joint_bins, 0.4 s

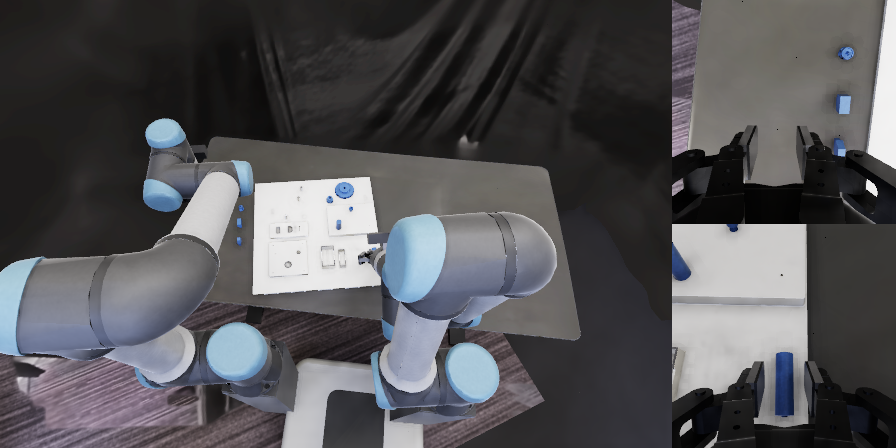R joints -171 -76 161 -211 -88 -3, 335 -57 50, 56 11 -82, 20 -98 0, 29. L joints -171 -91 123 -122 -90 -1, 399 447 143, 0 0 -100, 17 -99 0, 28. Camera -151 37 1080, 48 3 -87, 8 -100 1

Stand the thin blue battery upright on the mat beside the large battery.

129 146 127 111 127 129 86 128 128 128 128 128 128 85
